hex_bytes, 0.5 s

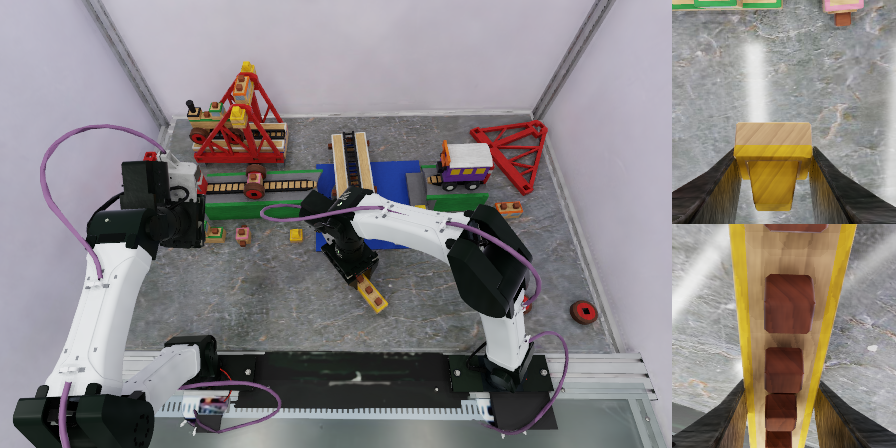R 26 788 300, 0 100 0, 81 0 59, 31. L -313 666 355, -2 83 56, 100 6 -5, 31. Camera 850, -3 87 49, 100 3 0

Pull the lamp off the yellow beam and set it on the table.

8BC7ED87D8087EF362CBF7FB7F180581E8137CDCD7
